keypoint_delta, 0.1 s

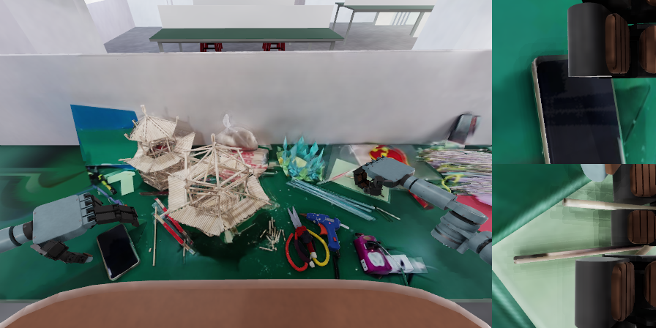R 440 588 475, 1 99 -14, 0 -14 -99, 6, tips -72 -83 97, -67 -95 101, -45 -106 100, -14 -82 62, 5 -92 54. L -394 536 252, -1 100 -3, 57 3 82, 119, tips -79 56 118, -106 188 105, -81 201 100, -12 82 61, 8 91 52. Base. Camera 600, 0 70 72, 100 0 0

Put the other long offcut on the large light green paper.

R503495491499503519500498484t499504505i496490507m496489507r500500500 L500500500503500504498500496t500500500i500500500m500500500r500500500l500500501 B500500501
